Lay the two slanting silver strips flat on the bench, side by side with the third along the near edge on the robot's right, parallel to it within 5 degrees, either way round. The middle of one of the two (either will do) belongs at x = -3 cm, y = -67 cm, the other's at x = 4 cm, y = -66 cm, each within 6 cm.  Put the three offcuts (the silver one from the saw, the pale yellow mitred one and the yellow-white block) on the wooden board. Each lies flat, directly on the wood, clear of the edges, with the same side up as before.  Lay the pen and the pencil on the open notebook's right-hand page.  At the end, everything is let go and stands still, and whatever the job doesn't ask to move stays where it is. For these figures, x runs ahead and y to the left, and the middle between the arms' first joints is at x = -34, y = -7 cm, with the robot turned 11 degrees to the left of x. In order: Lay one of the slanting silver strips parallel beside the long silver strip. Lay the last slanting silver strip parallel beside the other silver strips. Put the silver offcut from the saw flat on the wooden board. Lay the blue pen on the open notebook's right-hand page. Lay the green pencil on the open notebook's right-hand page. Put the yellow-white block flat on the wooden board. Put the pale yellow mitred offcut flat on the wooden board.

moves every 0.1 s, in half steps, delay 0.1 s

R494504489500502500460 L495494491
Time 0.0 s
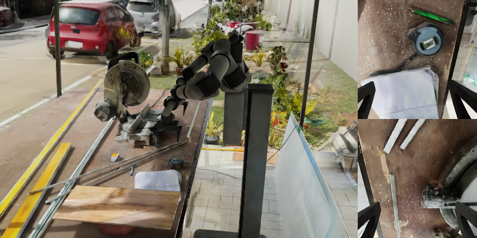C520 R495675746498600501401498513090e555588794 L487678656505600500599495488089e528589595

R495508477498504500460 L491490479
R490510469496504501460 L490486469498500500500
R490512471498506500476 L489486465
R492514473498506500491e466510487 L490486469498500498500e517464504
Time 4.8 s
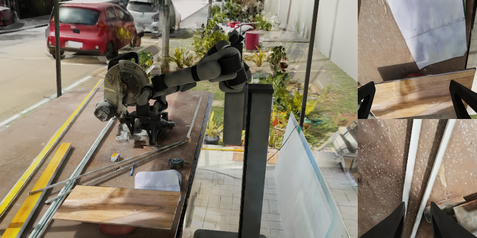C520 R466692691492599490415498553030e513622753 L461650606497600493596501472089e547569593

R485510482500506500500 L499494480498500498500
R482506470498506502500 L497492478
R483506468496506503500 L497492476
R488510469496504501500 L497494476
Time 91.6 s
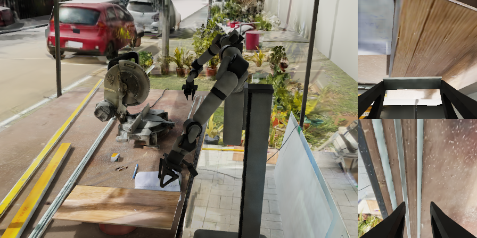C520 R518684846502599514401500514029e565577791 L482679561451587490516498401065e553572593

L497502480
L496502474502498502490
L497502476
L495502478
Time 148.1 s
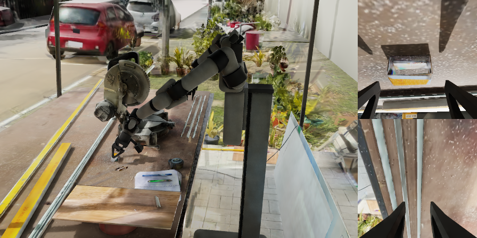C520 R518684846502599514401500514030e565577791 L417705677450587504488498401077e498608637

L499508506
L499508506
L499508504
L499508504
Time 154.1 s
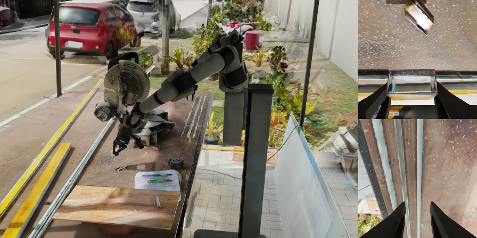C520 R518684846502599514401500514030e565577791 L421691654450586498502499400048e505594619

L508496469
L507496477500496500490
L507496475
L509496475500496500490
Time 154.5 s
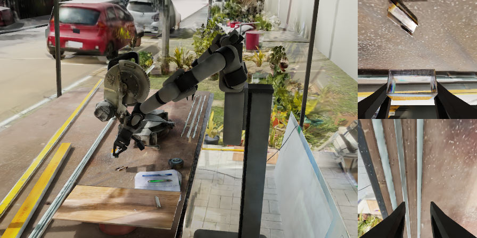C520 R518684846502599514401500514030e565577791 L422690648450586496505499400048e507592617

L509496466500494500490
L507496465502494500490
L508496469502494500490
L508496469
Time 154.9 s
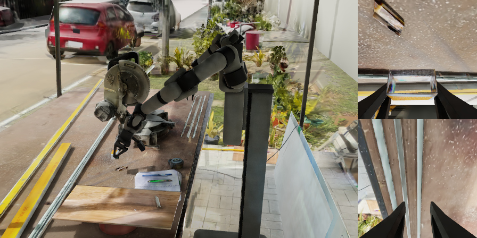C520 R518684846502599514401500514030e565577791 L423689642450586495508499400048e509591614

L508496471500496500490
L507498477
L507498477500496500490
L509496475
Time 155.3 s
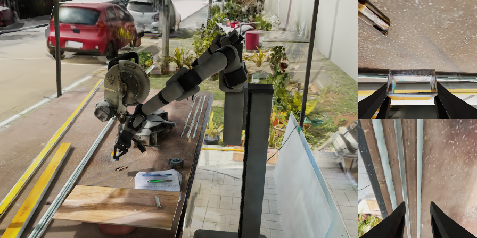C520 R518684846502599514401500514030e565577791 L424689637450586493511499401048e511590612

L508496469500494500490
L508496467500494500490
L510496468502494500490
L510496468
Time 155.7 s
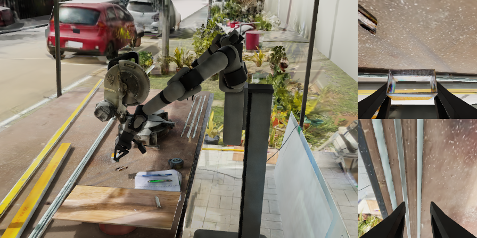C520 R518684846502599514401500514030e565577791 L426688632450586492514499401048e512589611

L508496467500494500490
L507498477
L507498475
L508496473500496500490
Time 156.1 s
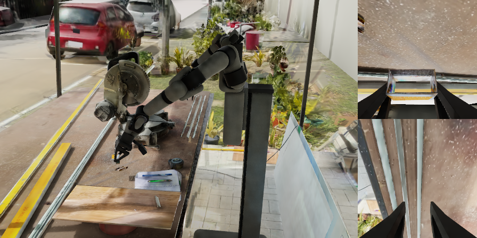C520 R518684846502599514401500514030e565577791 L427687627450586491516499401048e514588609

L509496466500494500490
L509496466
L510496468502496500490
L508496469500494498490
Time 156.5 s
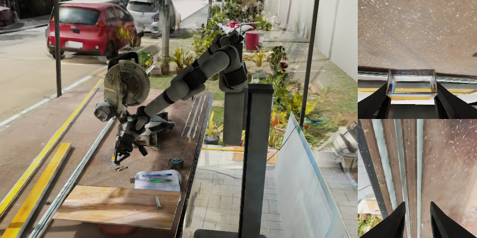C520 R518684846502599514401500514030e565577791 L428687622450586490519499402048e516587607

L509496464500494498490
L506498473
L508498469500496500490
L509498466500494500490
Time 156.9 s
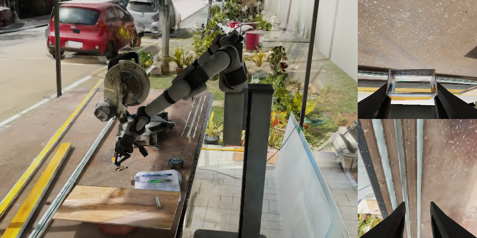C520 R518684846502599514401500514030e565577791 L429686617451586489521500402048e517586606

L511496462500494500490
L509496462500494500490
L509496462500494500490
L509496462500494498490
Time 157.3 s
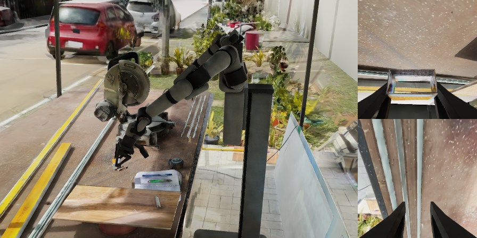C520 R518684846502599514401500514030e565577791 L430685611451586488524500403048e519585605

L509498462500494498490
L506498471
L506498471500496500490
L510498468500494500490
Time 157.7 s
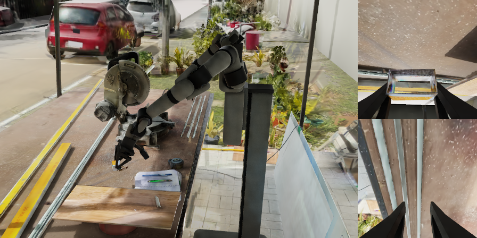C520 R518684846502599514401500514030e565577791 L431685606452586486526499403048e520585604

L511496462500494500490
L511496460500494500490
L511498460500494498490
L511498462500494498490
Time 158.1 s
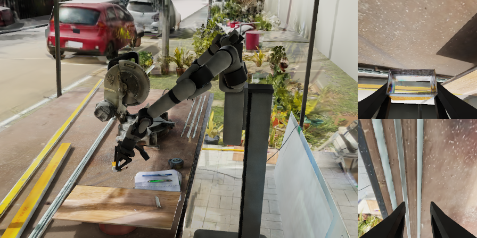C520 R518684846502599514401500514030e565577791 L432683601451586485529500404048e521584603

L509498464500494500490
L508500473
L510500470500494498490
L510498468500494498490
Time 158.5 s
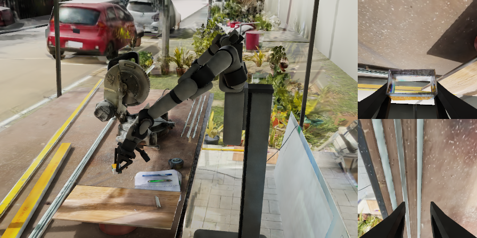C520 R518684846502599514401500514030e565577791 L433683595452586483531499405048e523584602

L509496464500494500490
L507496463500494500490
L509496462500494500490
L507496465502494500490
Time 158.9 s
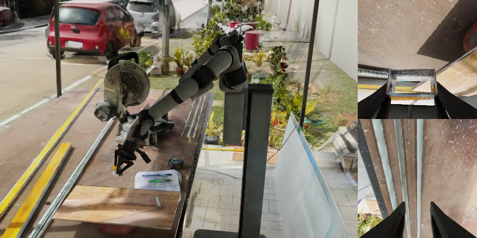C520 R518684846502599514401500514030e565577791 L435682589453586482534499406048e523584601

L509496464502494500490
L506498473
L508498473500496500490
L508496471500494500490
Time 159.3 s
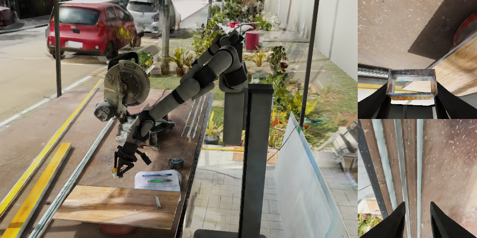C520 R518684846502599514401500514030e565577791 L436682584454586481537499407048e524584601

L509494462500494500490
L509496462500494500490
L509496464500494500490
L509496466
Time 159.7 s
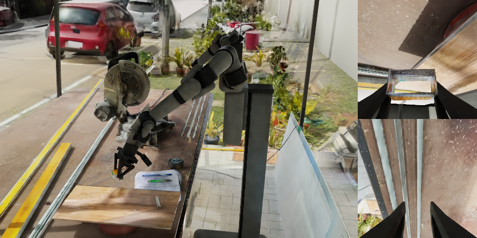C520 R518684846502599514401500514030e565577791 L437681579454586479539499408048e525584600

L507496465500494500490
L506496471
L508498473500496500490
L508496471500496500490
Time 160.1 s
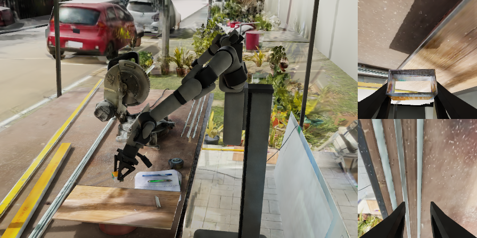C520 R518684846502599514401500514030e565577791 L438680574455586478542499409048e525584600

L511496462500494500490
L509494460500494500490
L509496462
L509496464498496500490
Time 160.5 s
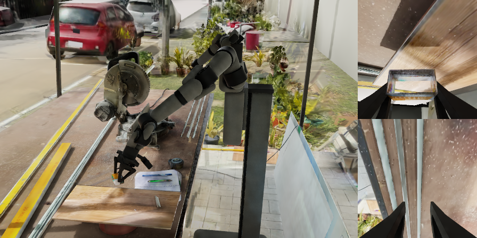C520 R518684846502599514401500514030e565577791 L439680568455586477545500411048e525584600

L509498466500494500490
L508498473
L508498473500496500490
L506502473500496498490
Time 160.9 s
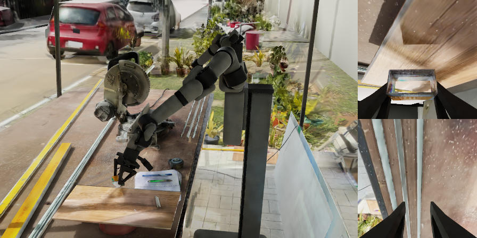C520 R518684846502599514401500514030e565577791 L440679563456586476547500412048e525585599

L507502465498494498490
L506504469
L503506481502498500490
L501506482502496500490
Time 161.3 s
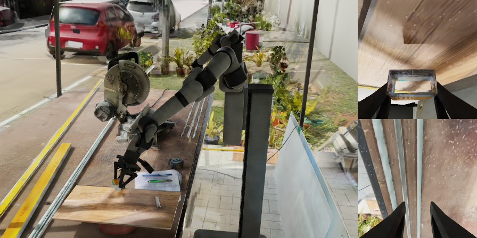C520 R518684846502599514401500514030e565577791 L441679556457586474551499414048e524587599

L503504481
L501510490
L497516494
L498518498
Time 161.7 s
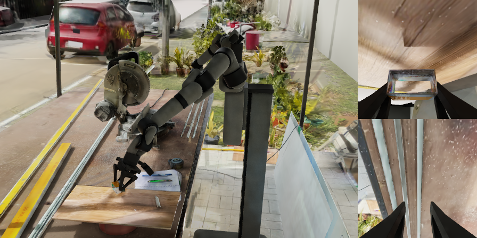C520 R518684846502599514401500514030e565577791 L442680552457586473552500415048e523589600

L498518500
L497514496
L497512496
L500512498
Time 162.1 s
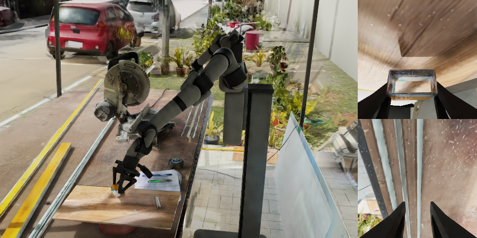C520 R518684846502599514401500514030e565577791 L441682552457586473552500415048e521591601

L500512498
L498512498
L498512498
L498512498
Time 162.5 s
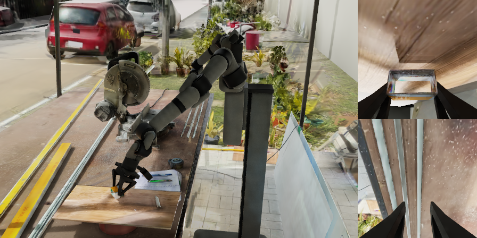C520 R518684846502599514401500514030e565577791 L441684551457586473552500415048e520593601

L500512498
L500512498
L500512498
L498512498
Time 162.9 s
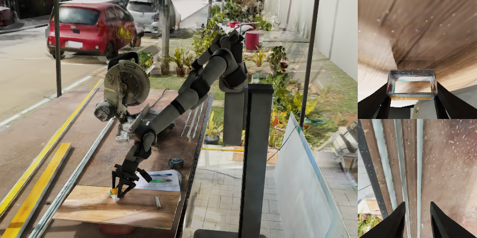C520 R518684846502599514401500514030e565577791 L440686550457586473552500415048e518595602

L500512498
L500508502e502504498
L502504502
L504504501
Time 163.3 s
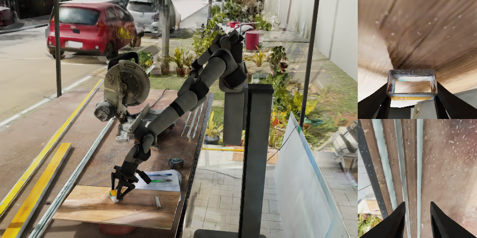C520 R518684846502599514401500514030e565577791 L440687550457586474552500415048e517597603

L507502491
L505500493
L504500497
hold
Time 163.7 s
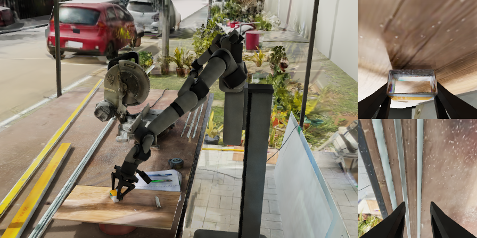C520 R518684846502599514401500514030e565577791 L440688551457587475551501414048e517597603

L501500496
hold
hold
hold
hold
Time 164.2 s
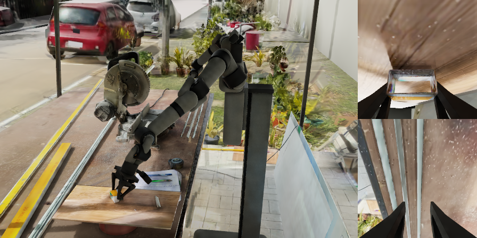C520 R518684846502599514401500514030e565577791 L440688550457587475552500414048e517597602

hold
L500500500498498500520
L500500500498498500520
L498500502500500500518
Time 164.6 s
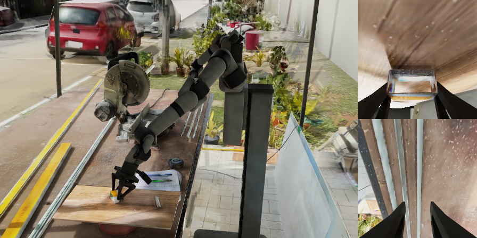C520 R518684846502599514401500514030e565577791 L440688550458587473552499415056e517597602

hold
hold
hold
hold
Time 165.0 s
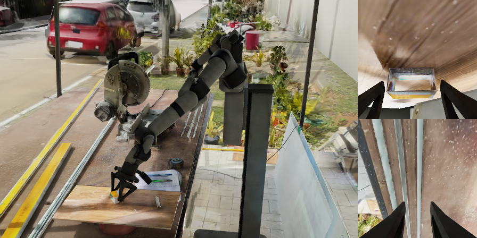C520 R518684846502599514401500514030e565577791 L440688550458587473552499415066e518597602

L498486502
L500476502
L498468502
L502468498
L502468502
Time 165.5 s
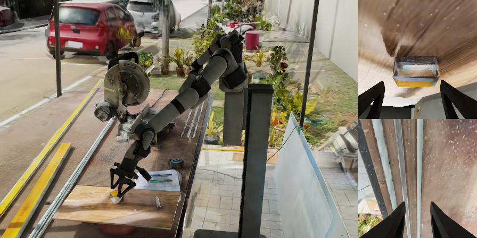C520 R518684846502599514401500514030e565577791 L440684551457586474552500414066e519594602

L503470504
L502470502
L502480500
L501490510
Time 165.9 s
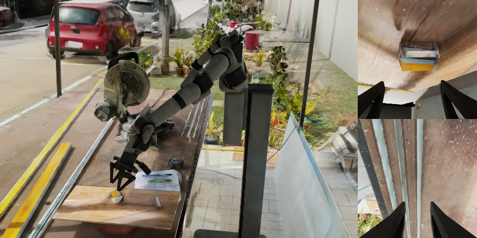C520 R518684846502599514401500514030e565577791 L439678552457586474552500414066e521590601

L501496522501498496500
L498494529
L498490529502498498500
L500494528502496498500
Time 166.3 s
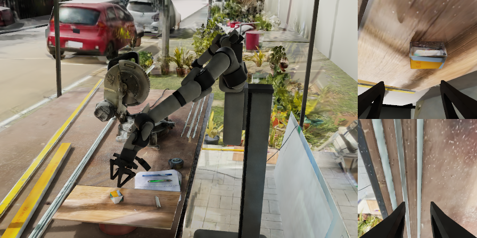C520 R518684846502599514401500514030e565577791 L439677557459587474552500415066e522587600

L499492522502496498500
L497496523
L499504524502498498500
L500508526
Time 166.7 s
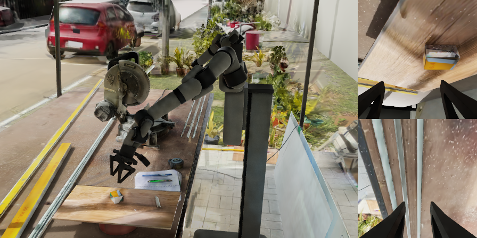C520 R518684846502599514401500514030e565577791 L438676562460588475553501415066e524585600

L499508524499496496500
L498508529
L496508529502498498500
L496510531
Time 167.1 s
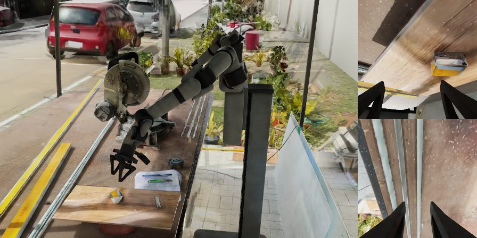C520 R518684846502599514401500514030e565577791 L438677567462589475555500417066e524584600

L499506518
L497508525502498498500
L498508527
L495510535501500496500
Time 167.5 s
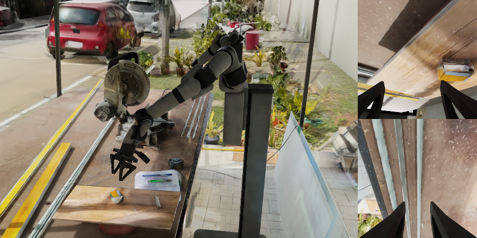C520 R518684846502599514401500514030e565577791 L438678571463590476556501417066e524584600

L495510537
L495510537502498498500
L495510535502498498500
L497512535
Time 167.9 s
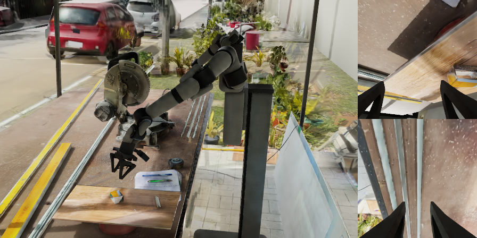C520 R518684846502599514401500514030e565577791 L437680577465591476557501418066e523584601

L498508527502500498500
L498508527501498496500
L496508529
L495510535502498498500
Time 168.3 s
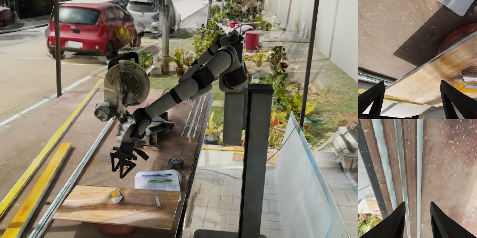C520 R518684846502599514401500514030e565577791 L437681581467591477558500419066e522584601

L495510537
L498512533501500496500
L498512533
L497510537501498496500
